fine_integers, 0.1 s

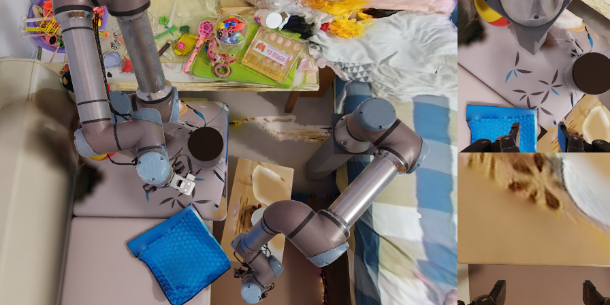R -526 -59 223, 20 -5 -98, -18 -98 1, 88. L -216 247 822, 8 4 -100, 59 -81 1, 48. Camera -435 43 2004, 26 1 -97, 2 -100 0
-52560,-5933,22332,30847,-2774,3253,8757,-21584,24693,82201,-29687,-9735,-1378,4813

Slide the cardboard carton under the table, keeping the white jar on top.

-52388,-5929,20360,30873,-2776,3247,8760,-21587,24693,82203,-29677,-9730,-1378,4860
